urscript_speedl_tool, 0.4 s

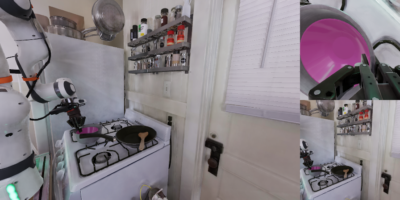R -457 342 693, 27 96 -9, -94 28 18, 11. Camera 442, 0 18 98, 100 -3 0

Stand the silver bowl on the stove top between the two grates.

speedl(in_tool([-0.001, 0.000, -0.001, 0.00, -0.01, 0.00]), a=5)
rq_move(255)
